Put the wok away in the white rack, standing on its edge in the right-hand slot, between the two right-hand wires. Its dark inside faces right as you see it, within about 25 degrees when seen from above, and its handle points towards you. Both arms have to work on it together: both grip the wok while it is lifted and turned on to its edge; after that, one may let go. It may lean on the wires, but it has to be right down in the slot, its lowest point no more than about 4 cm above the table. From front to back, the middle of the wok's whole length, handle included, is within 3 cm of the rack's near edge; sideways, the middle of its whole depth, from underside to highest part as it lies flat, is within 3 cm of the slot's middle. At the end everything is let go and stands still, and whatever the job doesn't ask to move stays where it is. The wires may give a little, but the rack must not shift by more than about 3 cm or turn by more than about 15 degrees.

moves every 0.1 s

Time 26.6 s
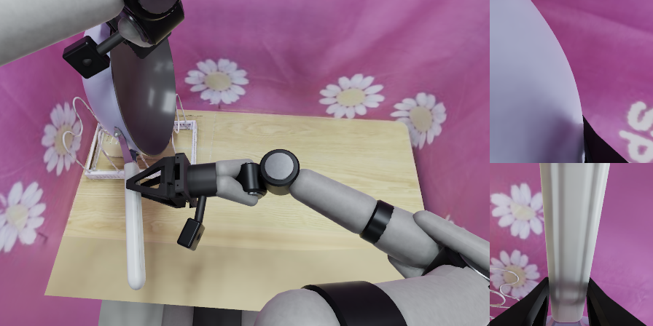C564 R452612298400505493495400493031e569597258 L447575362439533572463408511010e430533267

R492496503501500503490e496520502 L500484500504500503490
R492496503501500503490 L500485499504500503490
R493496502500500503490 L500485499503500503490
R493495502501500503490 L501484499504501503491
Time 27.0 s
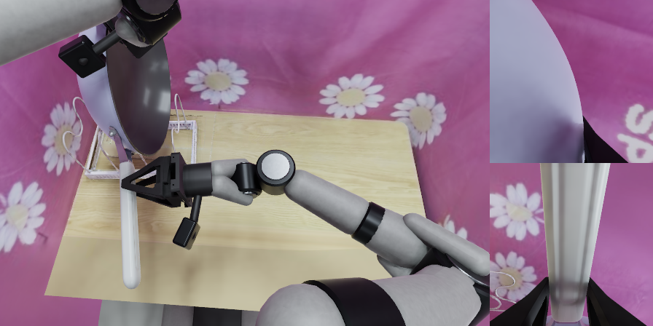C564 R450612298400503492498400493031e568602259 L445575362438532572465407511010e430533267

R493495502501500503490 L500485499504501503491
R493496502501500503490e495515502 L500485499504500503491
R493496502500500503490e495516501 L500485499504500503491e506494492
R493495503501500503490 L500485499504500503491e506494492
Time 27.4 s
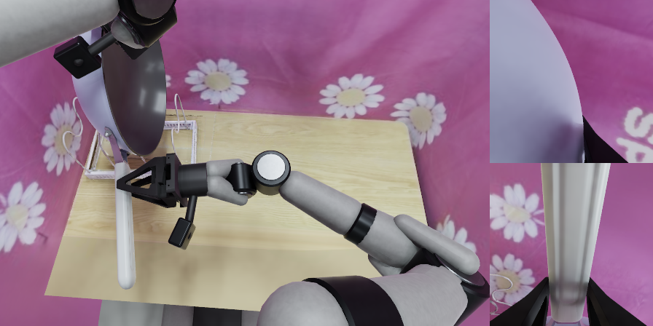C564 R448612298400502491499400493031e566605259 L443575362437531572466406511010e430532266

R494495503500501503490 L502482500504501503491
R494494504501501503490 L503481500504501503491
R495494503501501503490 L503482500504501503491
R497494503 L503484499504500502491
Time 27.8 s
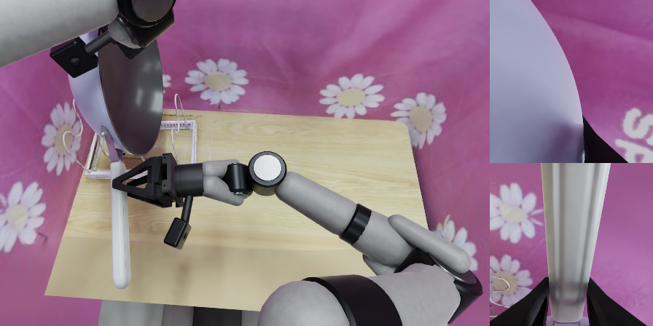C564 R446612298400500492500400493031e565607260 L442575362437530572468406510010e430532266

R498495503 L504484499504500502491
R498495502 L504485499504501502491
R499495502 L505485499504501502491
R499496503 L505486499503501501491
R499497502 L504488500
